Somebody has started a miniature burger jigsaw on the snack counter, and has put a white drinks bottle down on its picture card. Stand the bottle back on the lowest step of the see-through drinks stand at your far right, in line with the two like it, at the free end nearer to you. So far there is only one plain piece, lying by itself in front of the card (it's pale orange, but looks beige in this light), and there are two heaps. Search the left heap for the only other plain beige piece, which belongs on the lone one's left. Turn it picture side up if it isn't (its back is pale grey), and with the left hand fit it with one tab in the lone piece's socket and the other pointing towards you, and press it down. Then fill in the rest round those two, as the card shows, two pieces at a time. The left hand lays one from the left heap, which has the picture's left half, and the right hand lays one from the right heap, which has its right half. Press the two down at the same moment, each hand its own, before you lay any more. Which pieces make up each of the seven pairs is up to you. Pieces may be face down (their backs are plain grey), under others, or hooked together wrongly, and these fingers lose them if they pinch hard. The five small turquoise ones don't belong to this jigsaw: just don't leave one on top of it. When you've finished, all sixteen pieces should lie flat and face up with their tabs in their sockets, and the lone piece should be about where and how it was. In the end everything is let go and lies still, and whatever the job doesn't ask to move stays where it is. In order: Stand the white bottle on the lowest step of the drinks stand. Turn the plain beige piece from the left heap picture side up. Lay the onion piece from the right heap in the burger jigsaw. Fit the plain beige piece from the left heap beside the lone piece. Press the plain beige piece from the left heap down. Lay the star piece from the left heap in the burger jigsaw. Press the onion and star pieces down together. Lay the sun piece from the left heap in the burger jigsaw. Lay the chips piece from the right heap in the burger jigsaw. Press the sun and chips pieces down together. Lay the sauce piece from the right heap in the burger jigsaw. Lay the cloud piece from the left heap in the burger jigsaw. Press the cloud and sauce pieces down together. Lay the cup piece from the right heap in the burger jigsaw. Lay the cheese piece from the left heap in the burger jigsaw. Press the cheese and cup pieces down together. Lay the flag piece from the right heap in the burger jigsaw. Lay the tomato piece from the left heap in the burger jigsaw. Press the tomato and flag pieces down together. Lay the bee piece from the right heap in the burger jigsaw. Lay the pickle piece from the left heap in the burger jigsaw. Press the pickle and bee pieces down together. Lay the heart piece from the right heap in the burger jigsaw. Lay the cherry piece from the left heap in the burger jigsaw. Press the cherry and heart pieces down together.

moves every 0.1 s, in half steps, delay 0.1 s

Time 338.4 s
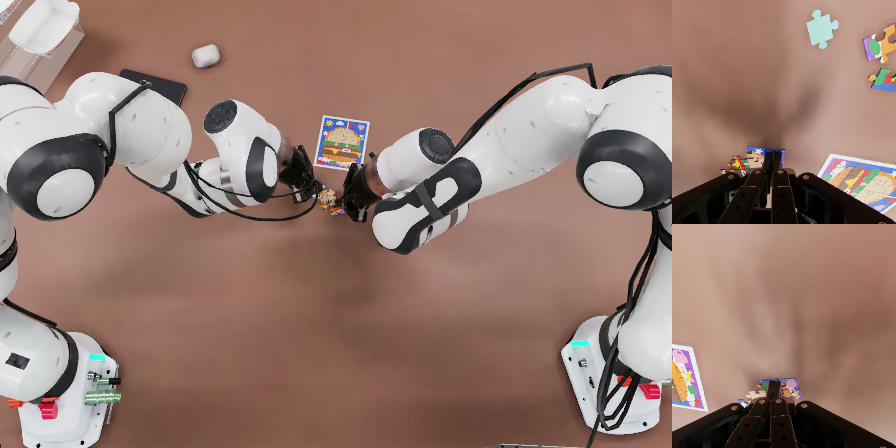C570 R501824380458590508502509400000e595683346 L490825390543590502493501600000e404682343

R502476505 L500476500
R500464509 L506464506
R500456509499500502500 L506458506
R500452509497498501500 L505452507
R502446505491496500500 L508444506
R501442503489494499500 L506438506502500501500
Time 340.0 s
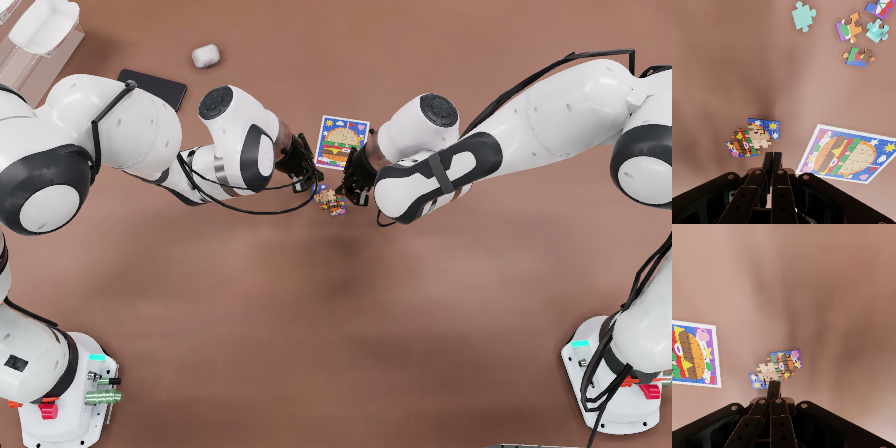C570 R501813382459591498505500400000e603677344 L491815391544590503494500600000e402676336

R495480502 L499476497
R498484504 L499480497
R499490502 L497490496
R500496500
L498504499
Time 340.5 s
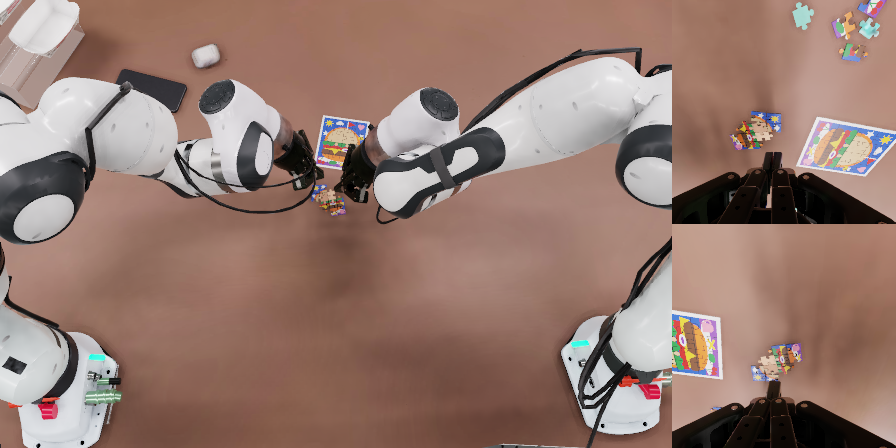C570 R500810382458591497507500400000e604676344 L491811391543590502494500600000e402674333

L501506503
L503506504
L504504505
L505504503
L505504503
L505504503
L505504503
L505504503
R502510483509504500500 L515504481
R505516469520510501500 L526506460
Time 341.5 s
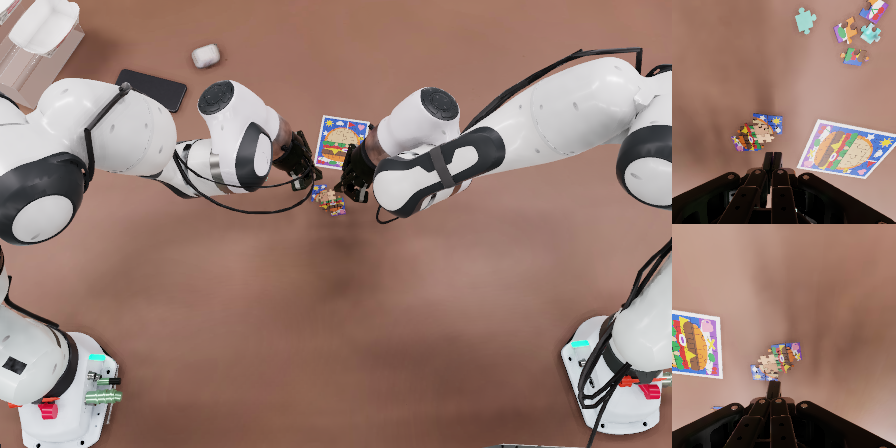C570 R500810382458591497507500400000e603676343 L490811390542591502494500600000e402673333

R505516469520510501500 L526506460
R506530472516510500500 L525518457
R507534483510508498500 L520526463
R507532499507508499500 L513530471
R505532507504508502500 L509536480
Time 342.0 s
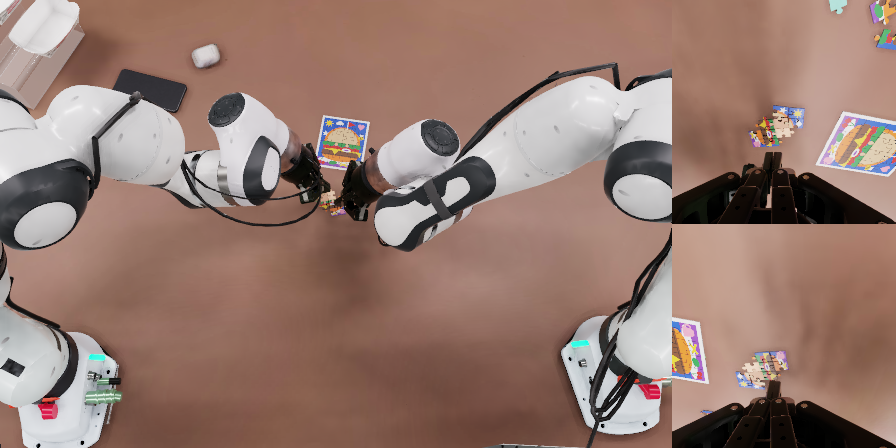C570 R500814376458591505506508401000e599676341 L495813383542591501496501600000e404674332

R501534507504508502500 L504534488
R499534506501508503500 L503532495
R497532505501506503500 L504528497
R495524504 L504518500
R493516505 L505516503
